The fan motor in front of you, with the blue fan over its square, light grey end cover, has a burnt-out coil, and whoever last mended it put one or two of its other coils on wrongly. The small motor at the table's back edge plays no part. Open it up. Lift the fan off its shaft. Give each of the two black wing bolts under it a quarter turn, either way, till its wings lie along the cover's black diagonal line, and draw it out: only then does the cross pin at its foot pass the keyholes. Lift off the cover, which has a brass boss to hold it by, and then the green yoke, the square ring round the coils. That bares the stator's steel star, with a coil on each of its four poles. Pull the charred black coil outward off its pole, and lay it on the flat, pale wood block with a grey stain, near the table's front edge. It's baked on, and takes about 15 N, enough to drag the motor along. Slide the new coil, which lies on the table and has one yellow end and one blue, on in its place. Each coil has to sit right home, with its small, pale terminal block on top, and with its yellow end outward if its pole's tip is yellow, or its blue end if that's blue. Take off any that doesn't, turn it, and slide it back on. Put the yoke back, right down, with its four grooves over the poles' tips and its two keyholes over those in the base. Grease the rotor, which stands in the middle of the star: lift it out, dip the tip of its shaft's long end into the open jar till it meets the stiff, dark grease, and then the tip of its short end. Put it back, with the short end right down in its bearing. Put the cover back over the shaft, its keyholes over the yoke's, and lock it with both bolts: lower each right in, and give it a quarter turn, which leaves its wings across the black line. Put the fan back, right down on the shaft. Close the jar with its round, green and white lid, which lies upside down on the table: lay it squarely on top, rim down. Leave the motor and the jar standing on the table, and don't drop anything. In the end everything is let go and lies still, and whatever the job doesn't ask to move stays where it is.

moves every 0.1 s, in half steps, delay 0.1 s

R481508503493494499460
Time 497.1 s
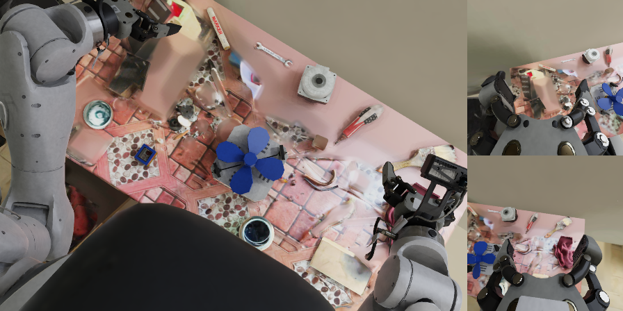C581 R589707276530558576592503461121e535702166 L469699355562555556569498427121e418697249

R460516506486488499460
R442520511481484499460
R434522513478482498460
R447514511484484500466
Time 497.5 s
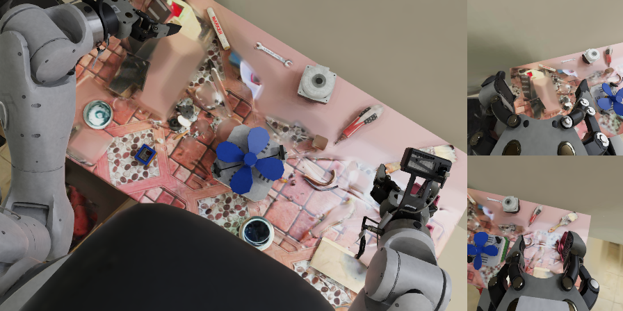C581 R578712277524568570595498470064e536702168 L469699355562555556569498427121e418697249

R447516511484484500481
R440522510478482498494
R447518511483484498500e529498520
R448516513483484498500e531496524
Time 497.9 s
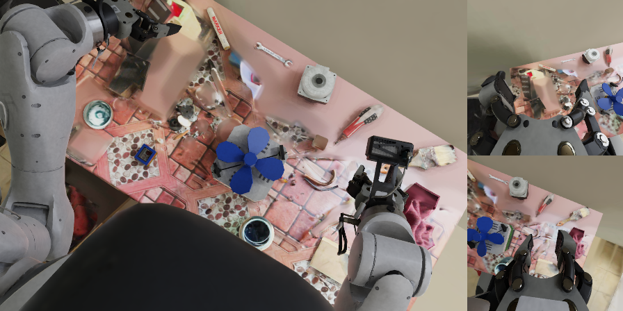C581 R567715279516576563598495481045e539702173 L469699355562555556569498427121e418697249

R441524509476482497500
R449516512484486500500
R448514513484484500500
R438522511478482498500e703420533
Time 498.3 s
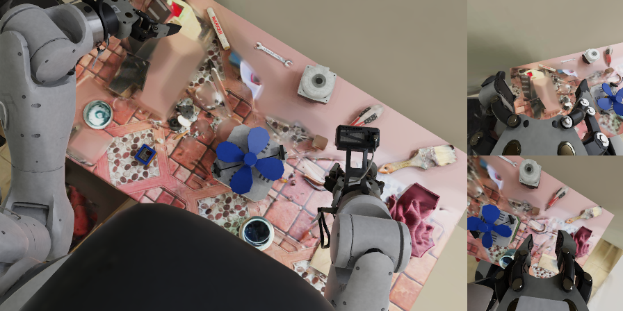C581 R553719282506584554600498492045e549699179 L469699355562555556569498427121e418697249

R479522500479482486500
R475518505481482490500
R448522508477482496500
R462516510483484493500
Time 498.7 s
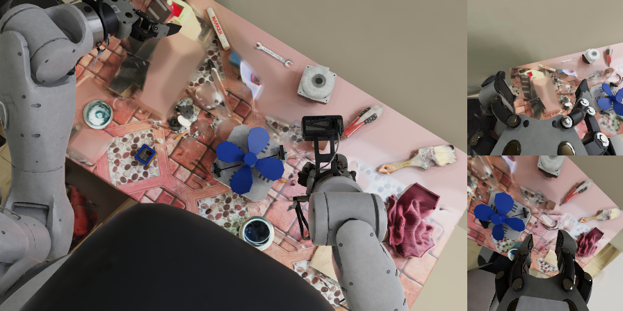C581 R543725282503592540600494506045e572687188 L469699355562555556569498427121e418697249

R464514513485484493500
R445522512477482496500
R452516513482484496500e511454574
R456514515485486497500
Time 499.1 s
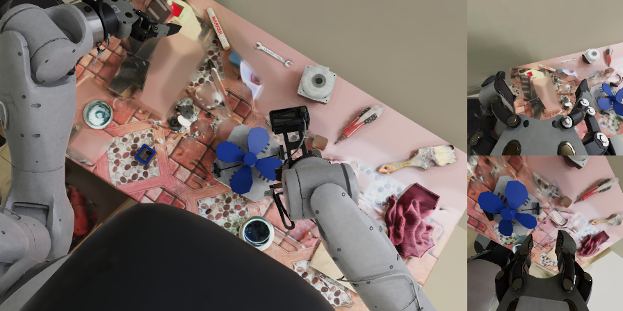C581 R534729283502596527598493518045e577677203 L469699355562555556569498427121e418697249

R443520513480482497500
R448516510483484498500e483464569
R456512511486486496500
R461514512486488496500
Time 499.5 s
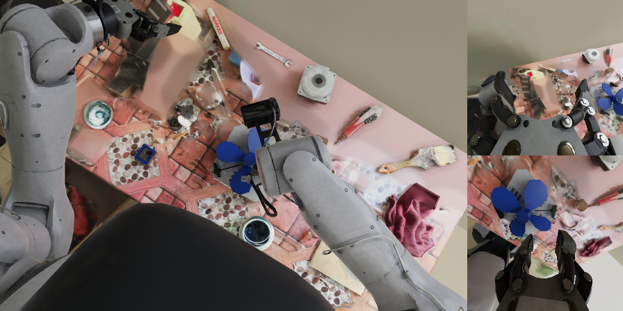C581 R525733285501599515596495528045e574671215 L469699355562555556569498427121e418697249

R456514508487488501500
R467510507490490499500
R477506504493494499500e489470534
R481504503495494498500e492466532
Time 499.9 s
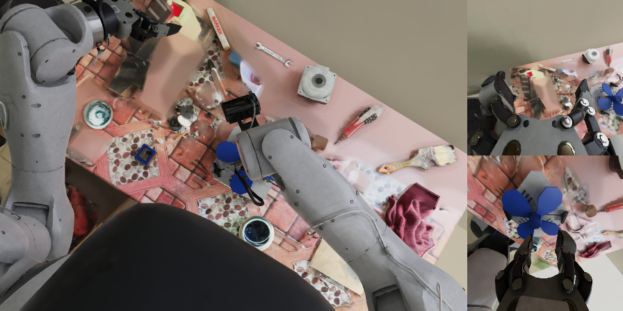C581 R517735285499600506594499535045e569669223 L469699355562555556569498427121e418697249

R490504508495494496500
R487504505495496498500
R486504503496496500500
R485504501496496500500e491468525
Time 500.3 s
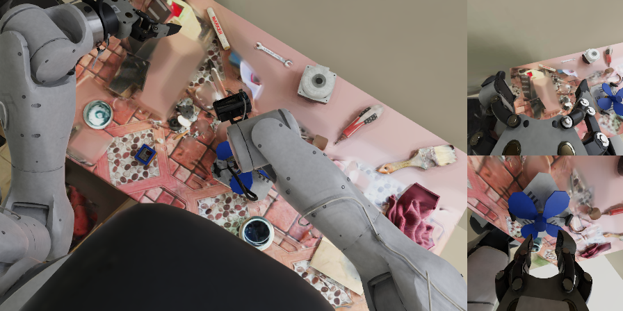C581 R515736287500600503593499538045e567664227 L469699355562555556569498427121e418697249

R485506501495496498500e493460529
R498502508497496495500
R498500505
hold
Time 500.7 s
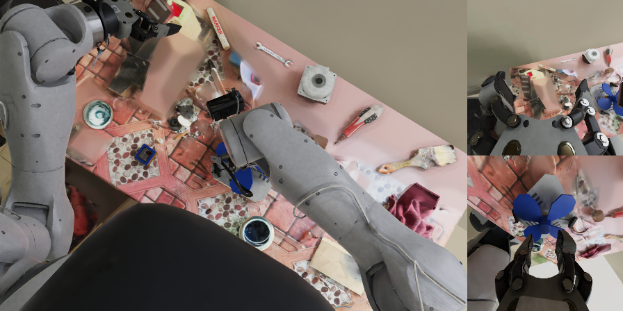C581 R512737287500600500592500539045e565661231 L469699355562555556569498427121e418697249

hold
hold
R498518501500496500500
R498536501
R497542499
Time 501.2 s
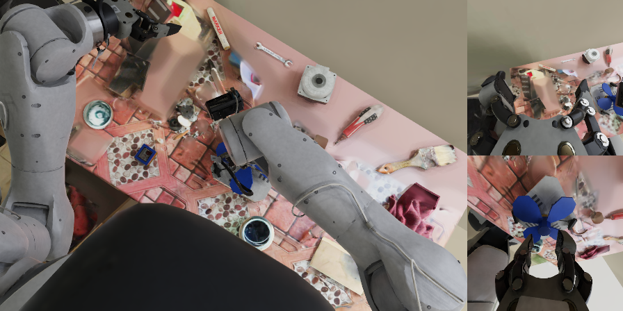C581 R512740287500600501591499541045e564661231 L469699355562555556569498427121e418697249

R498538496e495492507
R497522499e500480512
R506504503503498496460
R502498504504500498460
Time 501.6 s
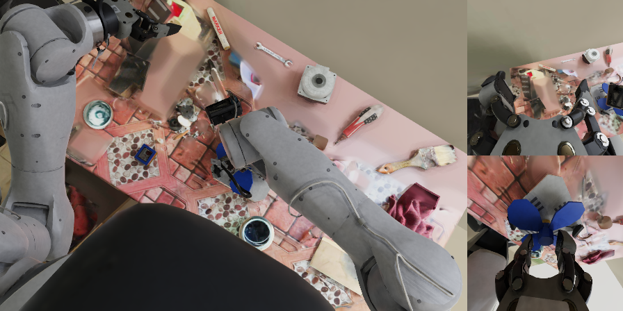C581 R512745287500600500591499541032e563660232 L469699355562555556569498427121e418697249

R500500500500500500469
R500500500500500500472
R501500502500500500472
R500500500500500500472
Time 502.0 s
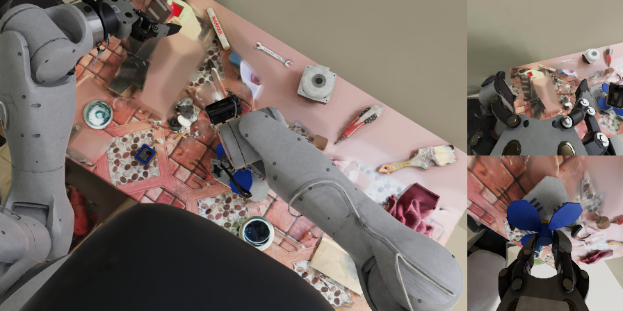C581 R512745287501600500591499541029e564660232 L469699355562555556569498427121e418697249

R500486500
R500474500
R499466503
R502466504e512462509
R502478504e509468509
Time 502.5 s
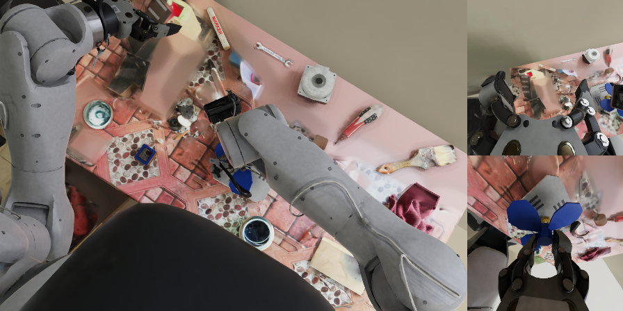C581 R511739286500600499591501541029e564657233 L469699355562555556569498427121e418697249

R507492505
hold
hold
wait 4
L506510485501510506460
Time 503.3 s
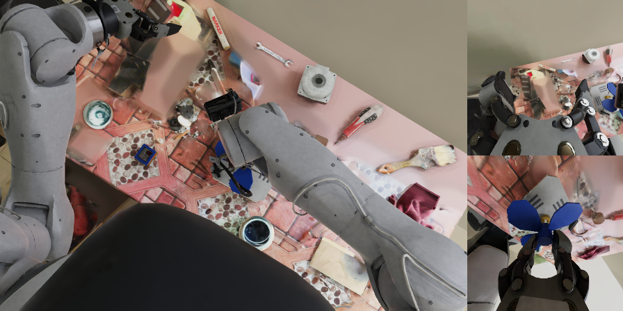C581 R512738287501600500591499541029e565654234 L469699355562555556569498427121e418697249

L511518471504520511460
L513526461505528518460
Re502478508 L514528456506532519460e433486503
Re500472509 L515528453506532519460e422480508
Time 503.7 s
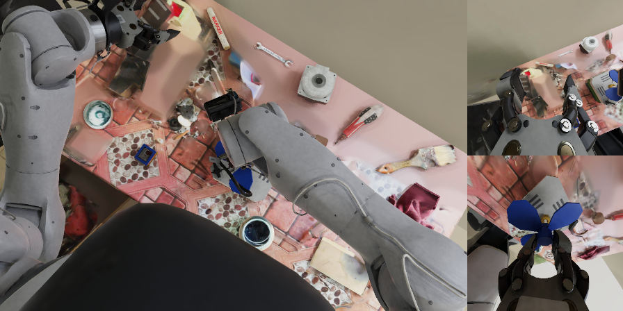C581 R512739286500600500591500541029e565653234 L472703348565560547554507416063e412696249

R505496504 L514534451505534522460
R501496502 L516532450505534522475
L515530453504532520489e438472520
R517500493 L517530452506532519500e430464527
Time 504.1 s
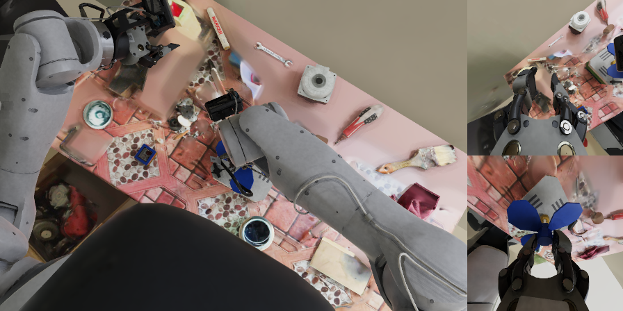C581 R512738287501600501591499541029e566650234 L475709338565568534531517406023e400692251

R533500486e530478488 L514532451505534522500
R556500478e544474476 L514528456503530519500
R571498475 L513522465504526516500e460468531
R569500476 L511518471505522513500e454462537
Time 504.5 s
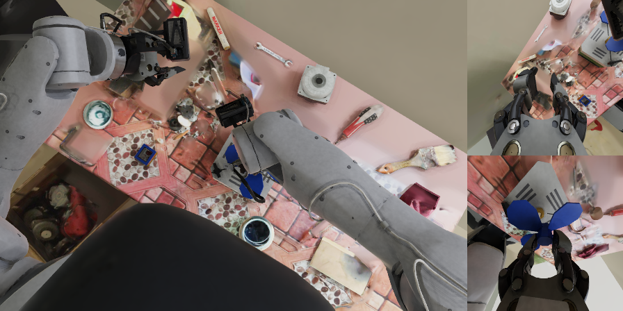C581 R521738283500600501591499542029e572648231 L478715330562575522508523403023e391687256

R568500474501502502490 L506520469506522515500
R570498473 L511520466505524513500
R570500473 L512518468504522511500e476466539
R566506475 L511518471505522513500e471458548
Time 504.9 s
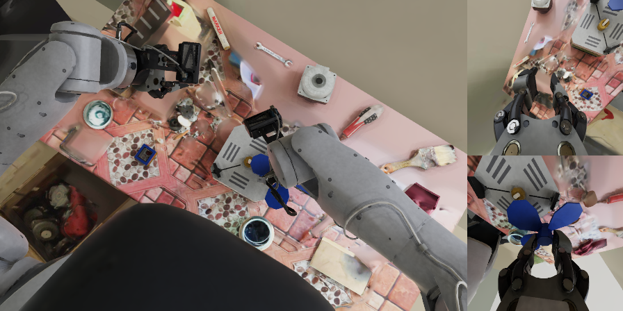C581 R534738278500600501591500541029e582646223 L481719323559580516491526404023e386682262

R568510474 L507522467505526518500
R562510475 L512516468503522514500
R556524478 L511516471504522511500e494472540
R554538477498502501490 L512518468505524513500e494466547
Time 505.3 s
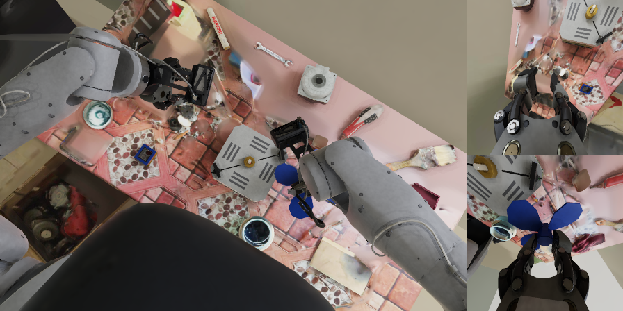C581 R546741274500600502591500542029e588645215 L483723317552585509472526408023e384677270

R548542476 L508518473506522515500
R549546478 L511516471505522513500
R549550478 L513518470505524513500e510482538
R548550476 L513516470504522511500e509476541
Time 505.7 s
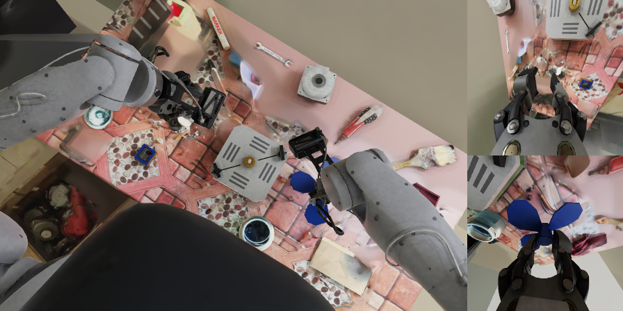C581 R556750270499600501591500541029e590648211 L485727310544590503455526415023e385673276

R537558480 L509520470506524515500
R531566485e494540485 L514526463505530518500
R518544488e496532489 L514516472501520511500e520490532
R502528492 L512516473504520511500e522484536
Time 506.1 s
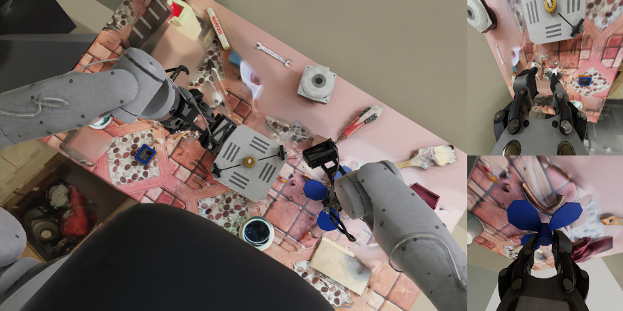C581 R562761266500600500591500541029e590652208 L487731303536593499438522424023e390672282

R499524503 L508524468508528518500
R498518501501502502516 L518528454506532519500
R496506500501502502516 L521526454505532518500e552494540
R497502499500500500513 L519528455505534518500e555474554
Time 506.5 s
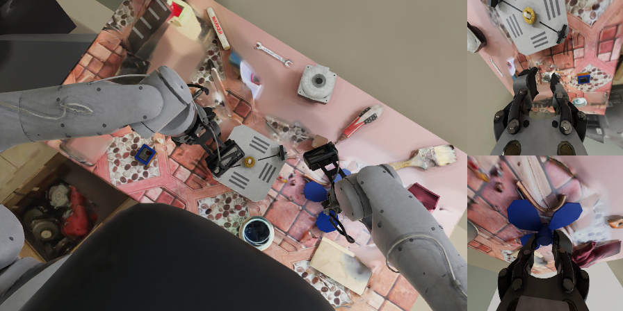C581 R562764266499600501592500540041e589655208 L489737295522597497421516441023e397672289

L516526462506534519500
L510516476504520511500
R498484501 L510512481503516510500
R498472501 L506516478505518513500e546482530
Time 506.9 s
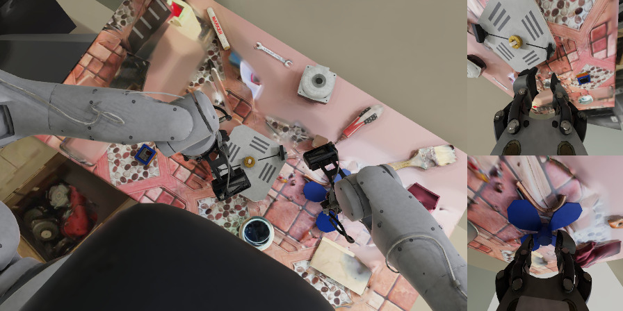C581 R562763266499600501591501540043e589654207 L491741289511599497411509455023e407669296

R502470504 L512516475504520511500
R504478503 L507510487504514507500
R503482501 L504508491503510505500
R501480502 L504508491501508506500e529476523
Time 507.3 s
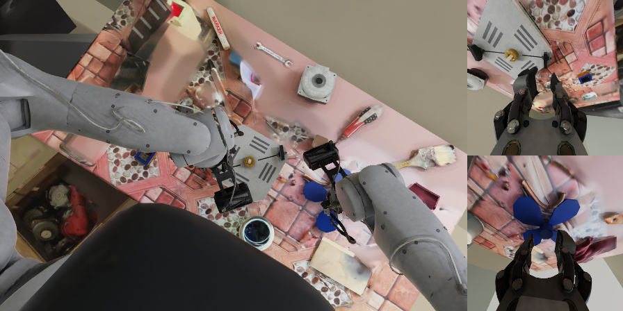C581 R562759266499600501591501541043e590652207 L492743285505600499406505465023e414666300

R502480504 L504506491501508506500e531472524
R502482504 L504504495503508505500
R503482501 L505506493502508504500
R501482502 L504508491502508504500
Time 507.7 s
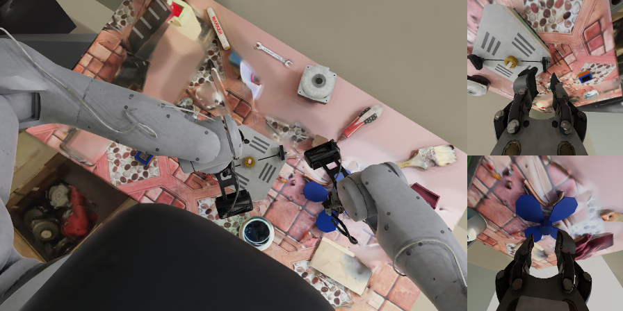C581 R562756266499600501591501541043e591651206 L493744283502600499404501471023e419663303

R502486504 L502506495502506504500e527470520
R502492504 Le520468521
R503496501 L500498509
hold
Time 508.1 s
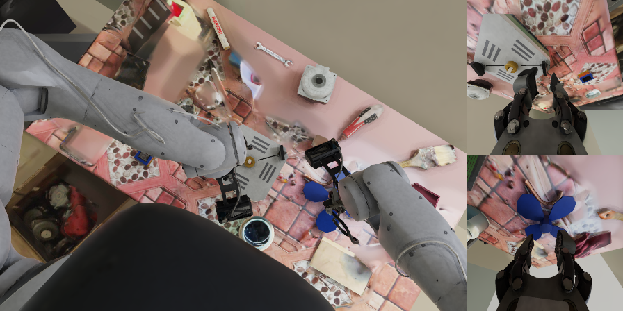C581 R562754266499600501591500540043e592650206 L494745282500600500404500474023e422660305

hold
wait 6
L499508498500492500500
L501516497500484500500
L500526496500486500500
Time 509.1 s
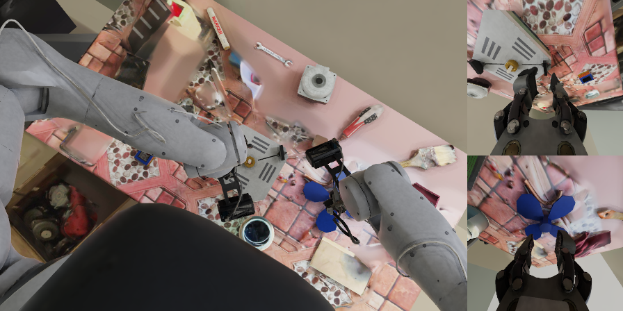C581 R562754266499600501592500540043e592650206 L494746282500600500405500468023e423660305

L500532496498492501500e517490507
L498530496e519484510
L497524506
L499514503502500499477
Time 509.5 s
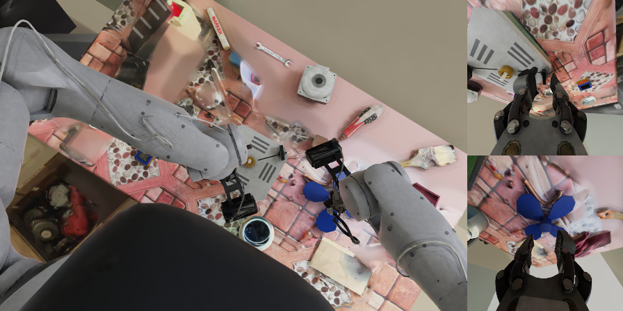C581 R562754266499600501592500540043e592650206 L494752282500600500407500464023e425660305

L499506498500500500477
L498502496500500500489e504494503
L498500496500500500494
L498500496500500500494
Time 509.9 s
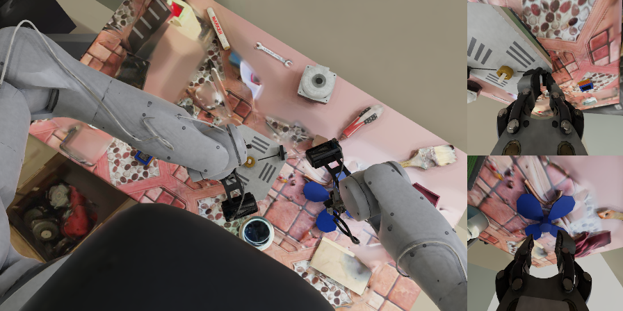C581 R562754266499600501592500540043e592650206 L494753282501600500407501464007e425660305

L499502498500500500494
L498502496498488501494
L498500496498476501494
L498500496500468500494
